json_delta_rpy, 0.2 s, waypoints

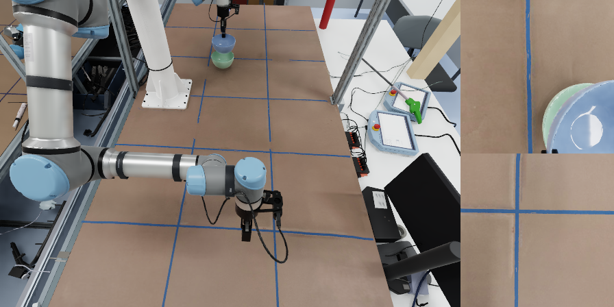R 473 -843 180, 0 -10 -99, 0 -99 10, 88. L 309 388 166, 0 -14 -99, -1 -99 14, 7. Camera 440 -1117 990, -4 58 -82, 100 6 -1

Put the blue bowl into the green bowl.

{"left": {"position": {"x": -10.0, "y": -15.8, "z": 0.1}, "rotation": {"roll": -1.0, "pitch": 0.0, "yaw": 0.3}, "grip": 0.00}}
